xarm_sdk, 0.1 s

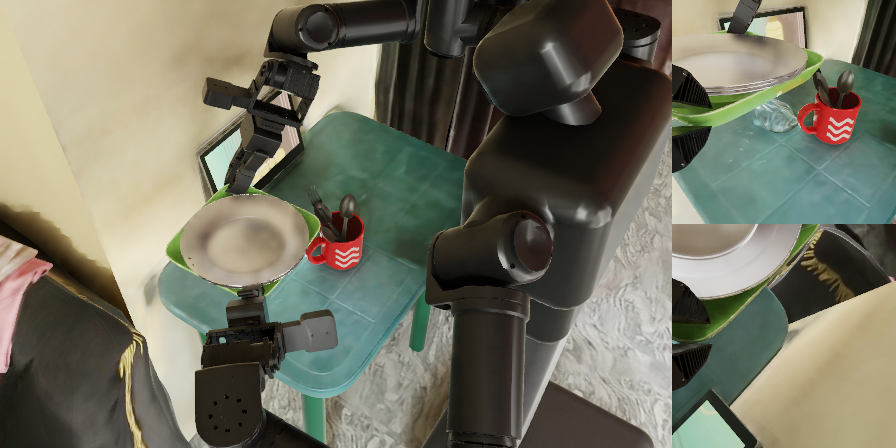R 518 142 195, 25 45 -86, 73 -67 -13, 16. L 327 317 194, 49 -66 -57, -42 39 -82, 14. Camera -160 805 1138, 37 -55 -75, -83 -56 0
right.set_servo_cartesian([518.2, 142.3, 195.5, -171.3, -29.8, 43.5])
right.set_gripper_position(141)
left.set_servo_cartesian([326.7, 317.0, 193.9, -124.8, -5.0, -140.3])
left.set_gripper_position(128)

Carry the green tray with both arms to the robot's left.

right.set_servo_cartesian([515.9, 151.5, 161.8, -170.6, -29.6, 43.4])
right.set_gripper_position(0)
left.set_servo_cartesian([326.2, 326.5, 157.1, -125.3, -5.8, -139.5])
left.set_gripper_position(0)
